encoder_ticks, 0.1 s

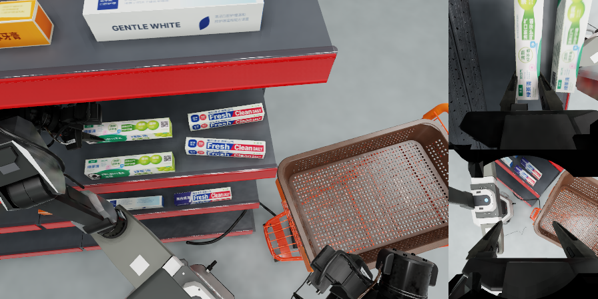R joints 29 99 -114 80 22 -52, 239 -144 139, 4 51 -86, 100 -8 -1, 105. L joints 66 90 -76 81 -30 116, 160 462 77, 45 -22 -87, -67 -72 -16, 34. Camera 121 -5 749, 30 26 -92, 66 -75 0
2381,3175,753,2962,2296,1453,105,2797,3077,1185,2970,1702,3363,34

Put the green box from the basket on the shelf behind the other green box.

2381,3175,752,2962,2296,1453,106,2791,3105,1227,2943,1709,3355,23
